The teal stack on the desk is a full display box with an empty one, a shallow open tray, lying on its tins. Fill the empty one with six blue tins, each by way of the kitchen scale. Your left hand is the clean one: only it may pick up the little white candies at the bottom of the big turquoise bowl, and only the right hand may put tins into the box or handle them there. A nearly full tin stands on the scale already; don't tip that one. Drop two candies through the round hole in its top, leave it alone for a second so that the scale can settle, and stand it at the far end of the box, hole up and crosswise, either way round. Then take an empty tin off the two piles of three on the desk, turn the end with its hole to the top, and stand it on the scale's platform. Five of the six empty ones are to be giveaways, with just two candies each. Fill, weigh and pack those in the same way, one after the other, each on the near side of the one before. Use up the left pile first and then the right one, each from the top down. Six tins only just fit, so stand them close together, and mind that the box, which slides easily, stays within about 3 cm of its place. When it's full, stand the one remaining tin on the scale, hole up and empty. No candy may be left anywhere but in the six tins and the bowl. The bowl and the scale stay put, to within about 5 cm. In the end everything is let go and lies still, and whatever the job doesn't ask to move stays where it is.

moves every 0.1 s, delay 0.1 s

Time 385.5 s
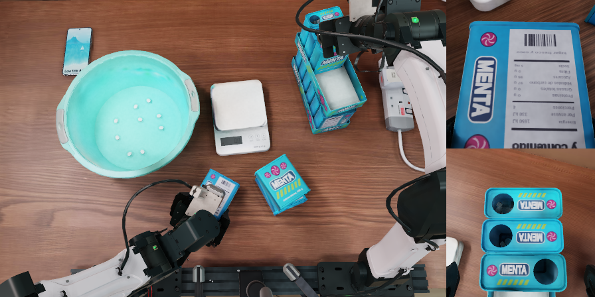C573 R559665370483580558596499529087 L493717289534572560586501450080

L504460504508507512490
L505451507510509514490
L506446510511510515490
L505446511511511516490
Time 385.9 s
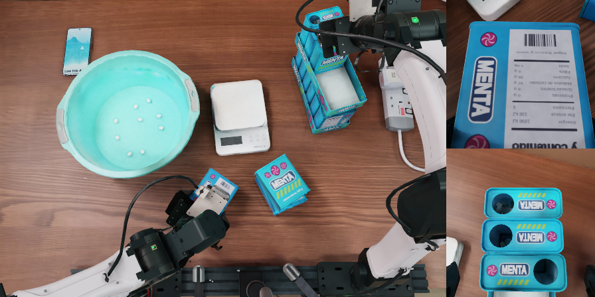C573 R559665370483580558596499529087 L491708287525577559579518442080

L503450511510512517490
L502453512510512519490
L500458515508511520490
L497462519506510521490
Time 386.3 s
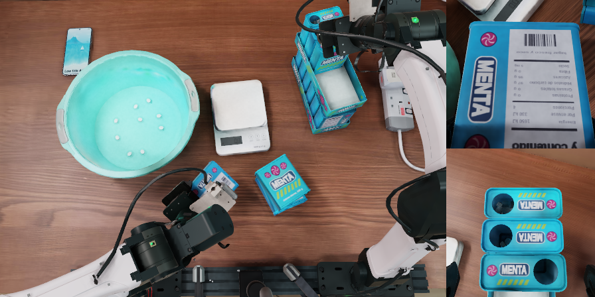C573 R559665370483580558596499529087 L489696289516578561566537435080

L498464521505511522490
L500464522505512521490
L504465524505513520490
L505466525504513520490
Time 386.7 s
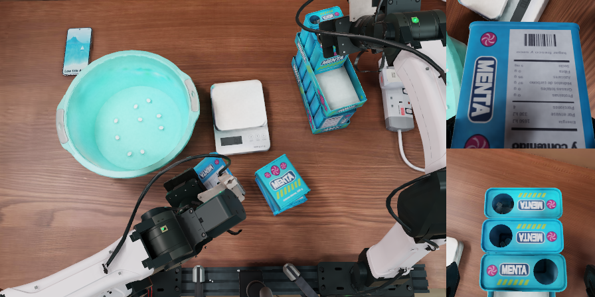C573 R559665370483580558596499529087 L488689294503580560547552429080

L506470528503514521490
L506472530502514521490
L508474533502514521490
L509476535501515522490
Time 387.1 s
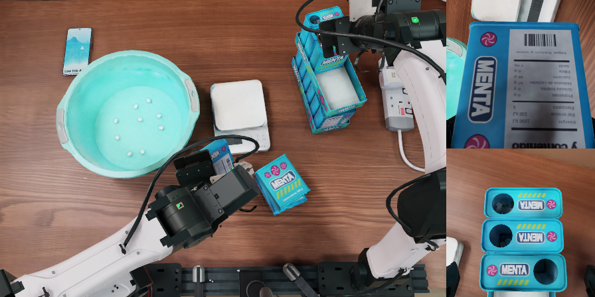C573 R559665370483580558596499529087 L489683302493580559525559423080

L510479538500515522490
L510481539499515522490
L511483541499515522490
L512484542498515522490
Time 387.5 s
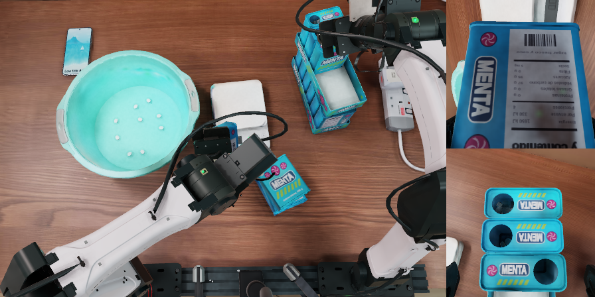C573 R559665370483580558596499529087 L493680313484580558500559419080

L512486544497515522490
L512488545497514522490
L512491545496514521490
L512492544496514521490
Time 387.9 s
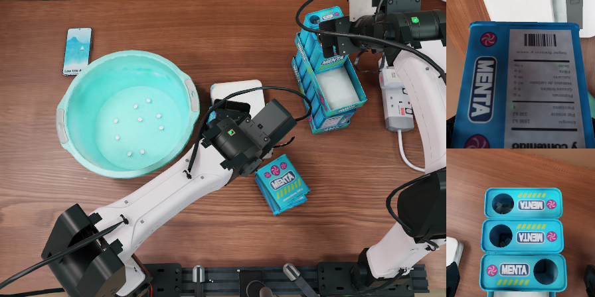C573 R559665370483580558596499529087 L497679326474578556476551418080

L511494543495514521490
L510495543495515521490
L510497540494515521490
L510499538493515522490
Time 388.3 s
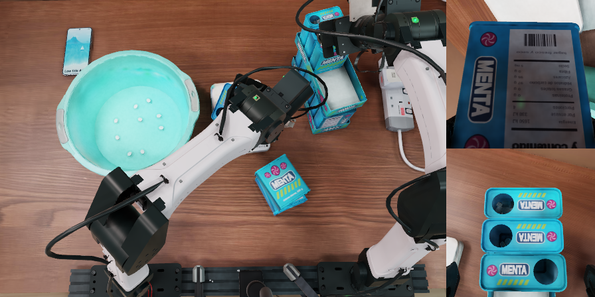C573 R559665370483580558596499529087 L502681338466576555455538419080

L510501534493515521490
L510503532493515521490
L507506527492514521490
L505507525491514520490
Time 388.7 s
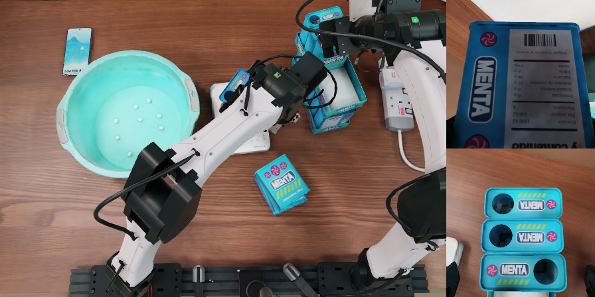C573 R559665370483580558596499529087 L506684347458574553437518425080

L503509519492512517490
L501508514493510514490
L499507510496506509490
L499506508499504505490
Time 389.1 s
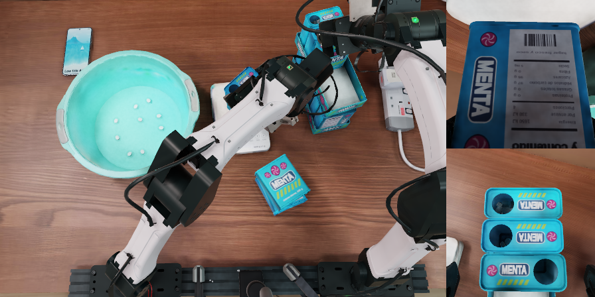C573 R559665370483580558596499529087 L507689350453572551428501431080

L498505507500502503490
L497507505
L495510503499500503490
L495512503499500503490
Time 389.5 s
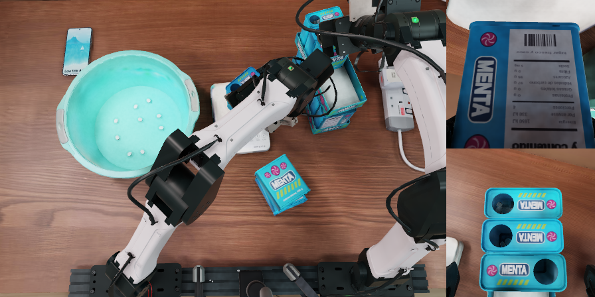C573 R559665370483580558596499529087 L508690351453572552426501432080

L495513503
L495511503499499503490
L495508502499499503490
L495505503
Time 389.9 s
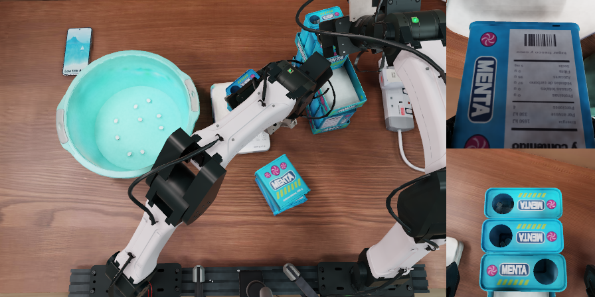C573 R559665370483580558596499529087 L508692351453572552426500433080

L495504503
L495504503
L495504503
L495503503
L497502502
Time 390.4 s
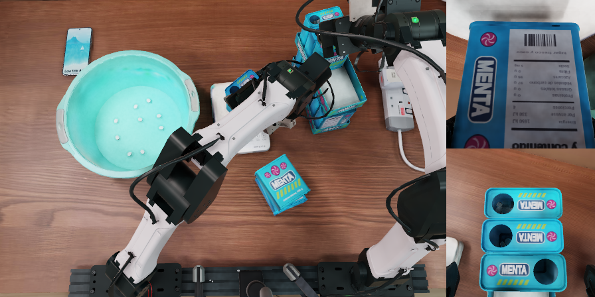C573 R559665370483580558596499529087 L507693351452571551427499432080

hold
hold
hold
hold
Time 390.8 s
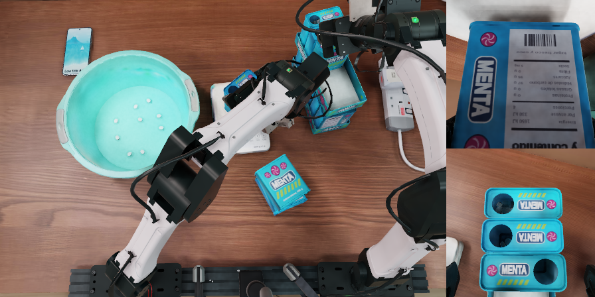C573 R559665370483580558596499529087 L507694352451571551427499432080

L501505500501501501490
L501511500
L500514499
L500514497
L500509498
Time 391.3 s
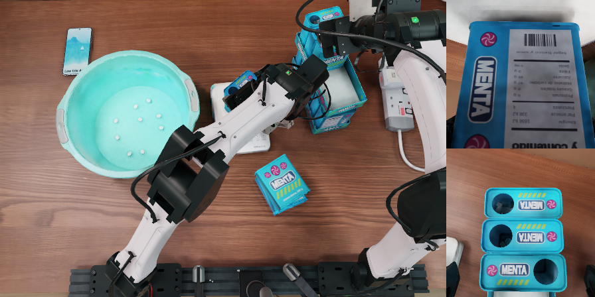C573 R559665370483580558596499529087 L507696352451570552427499432080

L501506498
L501504498500501501514
L501504498500501501509
L501504498499501501508
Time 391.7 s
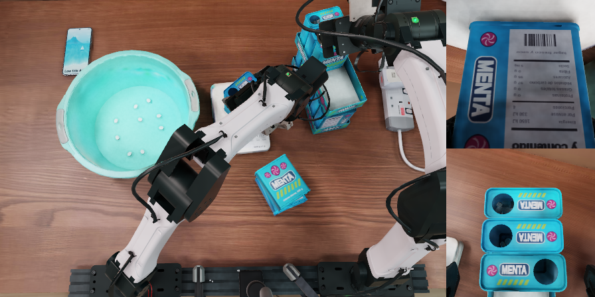C573 R559665370483580558596499529087 L507697352451570552427499432088

L501504498
L501504498
L501503498
L512493492500500496500
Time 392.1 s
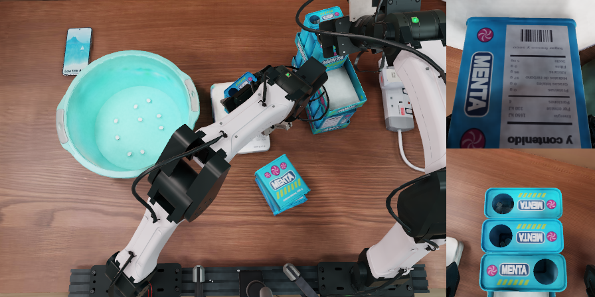C573 R559665370483580558596499529087 L506697352450569552427498432088

L524482486500500493500
L527472478500499493500
L531464475501499493500
L509465483503497493500
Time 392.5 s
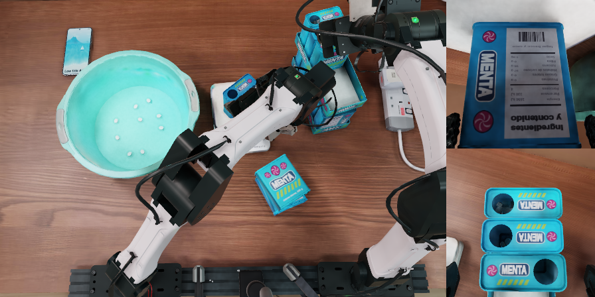C573 R559665370483580558596499529087 L511691345450571550426494433088

L488468493504496492500
L470471495502495492460
L459466496501494491460
L467469497501496492460
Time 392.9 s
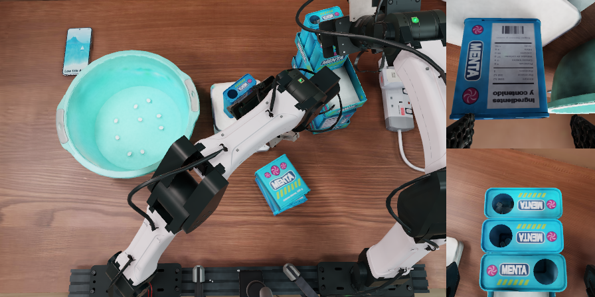C573 R559665370483580558596499529087 L503686343450572548429497430043

L468474495496494491474
L467480492491492490485
L471484492491492490500
L470485494492491488500
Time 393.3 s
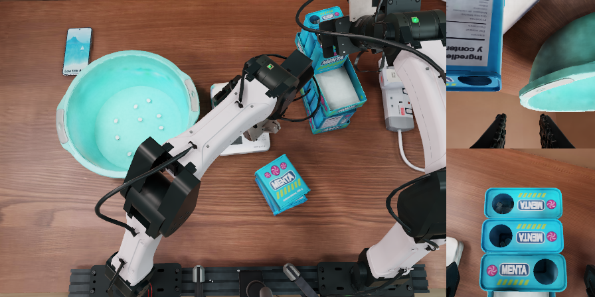C573 R559665370483580558596499529087 L492684342449577538434493425023

L468487492491490486500
L473488492492491487500
L470489492492490486500
L469491492492490484500
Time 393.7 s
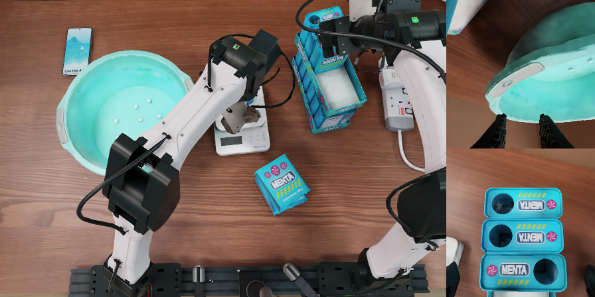C573 R559665370483580558596499529087 L482684342452584525442491419023

L475491493494492486500
L473492497496491484500
L472494501497490481500
L481493499498493484500
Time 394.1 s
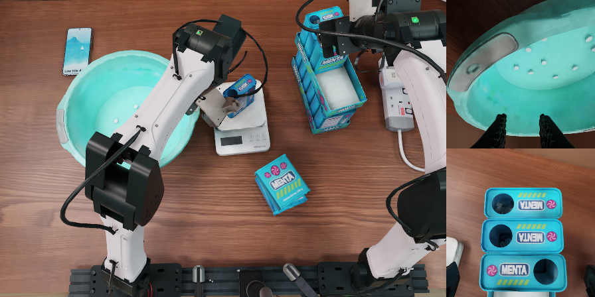C573 R559665370483580558596499529087 L471685341460591512451490413023

L478495500499492483500
L475497498498492482500
L482496497499494484500
L479501498498493484500
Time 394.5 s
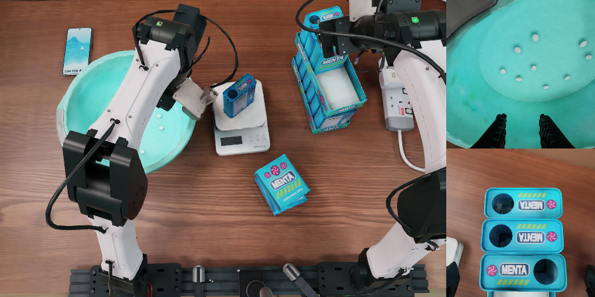C573 R559665370483580558596499529087 L458689342470595503462491408023

L482508499497492483500
L486510499497493484500
L482516500498491482500
L482523500498490480500
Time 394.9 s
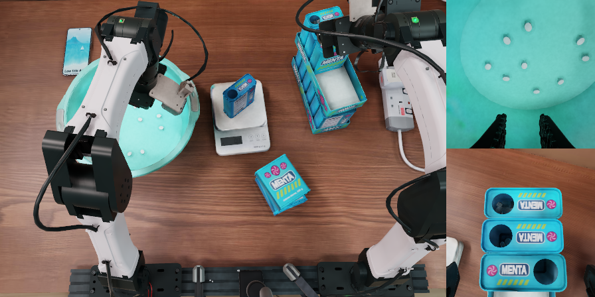C573 R559665370483580558596499529087 L451693343481598500469494405023

L489519498498493483500
L493522498498493483500
L498523500499493483500
L500524500499493483500
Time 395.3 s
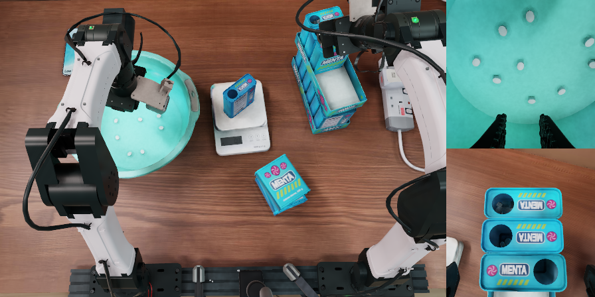C573 R559665370483580558596499529087 L445701343495600497478496403023

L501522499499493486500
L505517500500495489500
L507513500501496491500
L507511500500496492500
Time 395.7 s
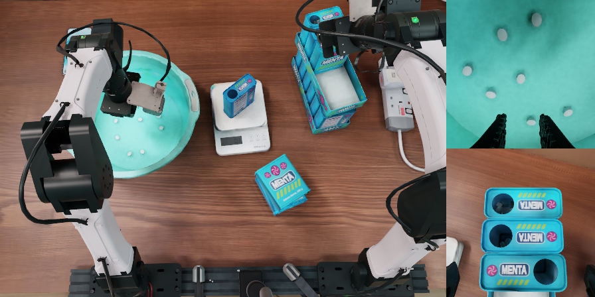C573 R559665370483580558596499529087 L443708343503600496483497402023

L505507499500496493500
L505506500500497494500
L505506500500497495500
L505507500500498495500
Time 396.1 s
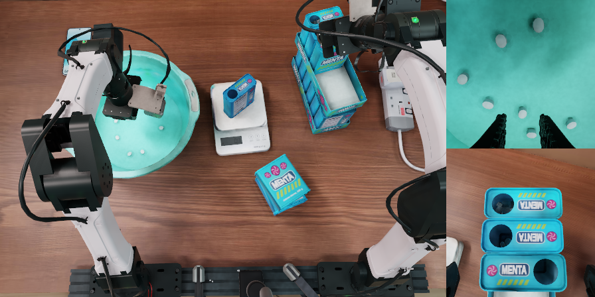C573 R559665370483580558596499529087 L444711342505600496483497401023

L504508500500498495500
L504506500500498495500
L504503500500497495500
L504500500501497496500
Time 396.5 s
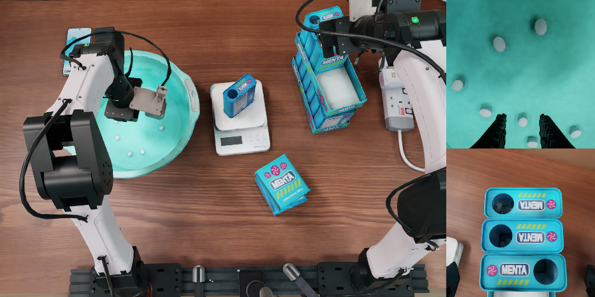C573 R559665370483580558596499529087 L444714342505600496484496401023

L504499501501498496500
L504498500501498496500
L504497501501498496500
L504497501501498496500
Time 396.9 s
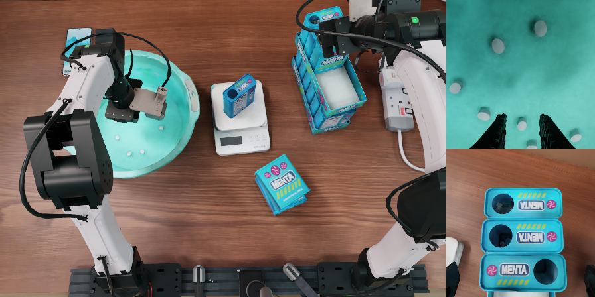C573 R559665370483580558596499529087 L444714342507600496484497401023

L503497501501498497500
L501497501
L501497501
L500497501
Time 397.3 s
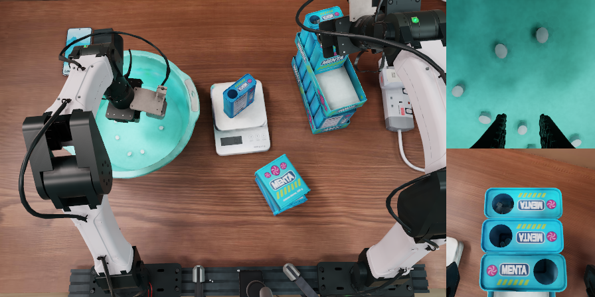C573 R559665370483580558596499529087 L445714342510599496486497401023

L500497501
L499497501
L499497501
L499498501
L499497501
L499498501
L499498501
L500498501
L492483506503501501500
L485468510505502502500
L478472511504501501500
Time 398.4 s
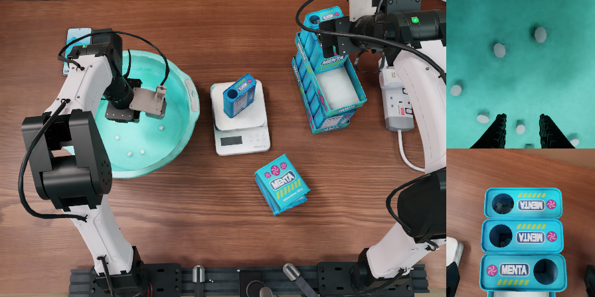C573 R559665370483580558596499529087 L443712342510599495487496401023

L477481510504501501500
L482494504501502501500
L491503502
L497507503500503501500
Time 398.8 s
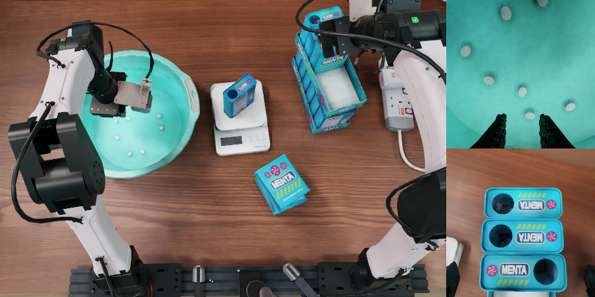C573 R559665370483580558596499529087 L437708343510599497488498401023

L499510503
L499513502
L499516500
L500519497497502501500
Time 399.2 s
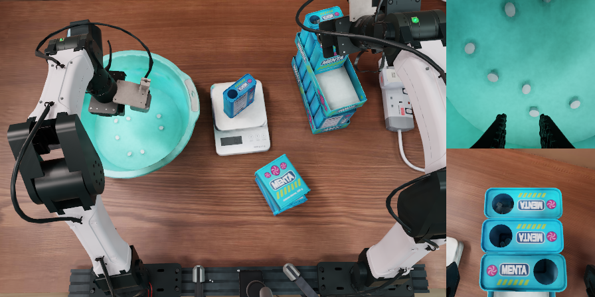C573 R559665370483580558596499529087 L437708344509600500487501401023

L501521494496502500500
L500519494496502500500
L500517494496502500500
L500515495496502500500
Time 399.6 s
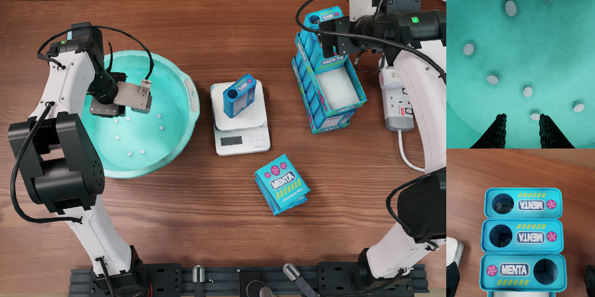C573 R559665370483580558596499529087 L437710344509600500487501401023

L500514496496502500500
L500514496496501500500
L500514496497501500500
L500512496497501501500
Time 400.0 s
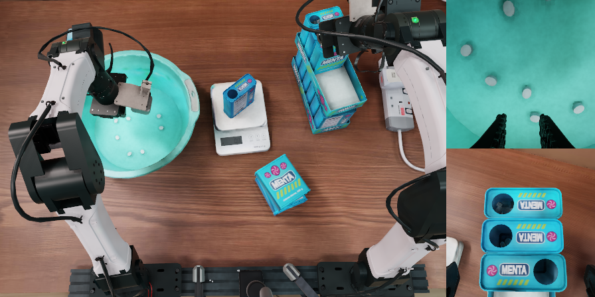C573 R559665370483580558596499529087 L437712344510600499487500401023

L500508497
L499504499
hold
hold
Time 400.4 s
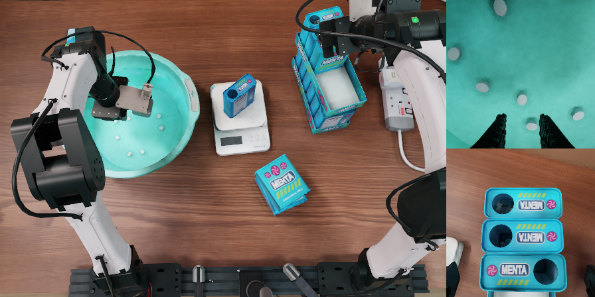C573 R559665370483580558596499529087 L437713343509600497486498401023

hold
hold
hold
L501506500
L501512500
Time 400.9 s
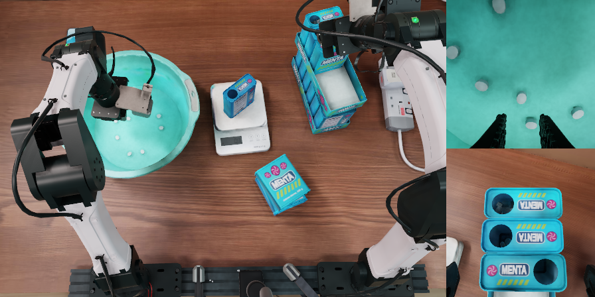C573 R559665370483580558596499529087 L437714343508600497486498401023

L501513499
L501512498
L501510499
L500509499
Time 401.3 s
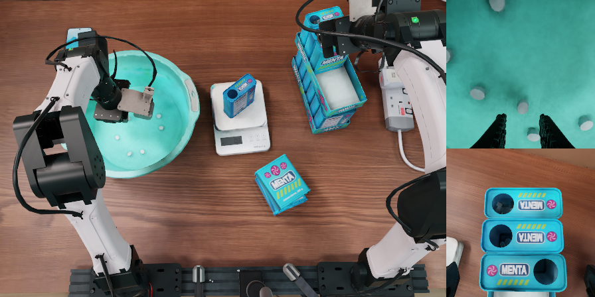C573 R559665370483580558596499529087 L437718343508600497486498401023

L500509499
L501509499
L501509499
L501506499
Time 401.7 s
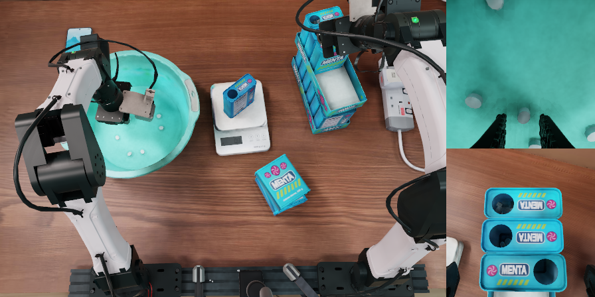C573 R559665370483580558596499529087 L437721343508600497486498401023

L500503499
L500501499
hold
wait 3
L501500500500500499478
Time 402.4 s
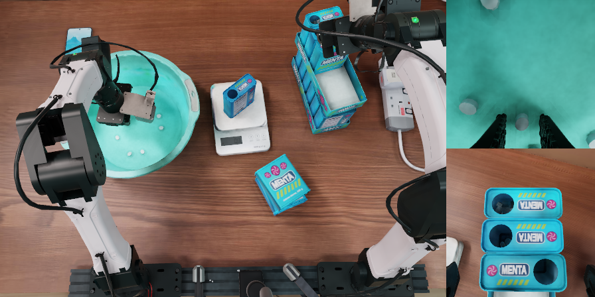C573 R559665370483580558596499529087 L437722343509600497486498401023

L501500500500500499478
L501500500500500499494
L501500500500500499494
L501500500500500499494
L507484507503500499494
L514469514506500498494
L514458512506499498494
